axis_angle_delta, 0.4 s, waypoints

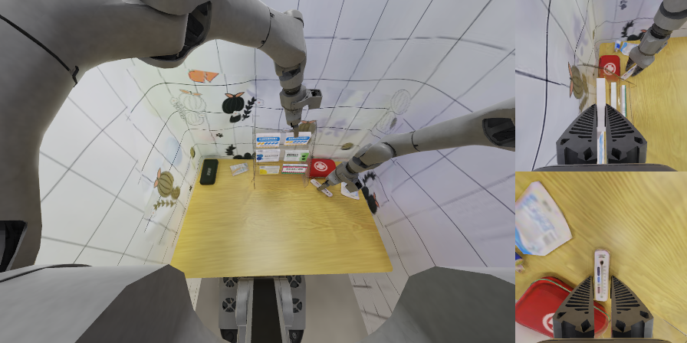R 489 -346 17, 19 16 -97, -64 77 0, 42. L 610 -152 305, 22 -27 -94, -97 -3 -22, 18. Base. Head 0 53. Camera 53 25 745, 60 1 -80, 1 -100 0

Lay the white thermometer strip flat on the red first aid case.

right position: 0.1 0.1 0.0; rotation: -0.22 -0.95 -0.22 0.2; gripper: 3.2
left position: 0.0 0.1 -0.2; rotation: 0.81 0.28 0.52 0.1; gripper: 3.1
base: 0.0 0.0 0.0
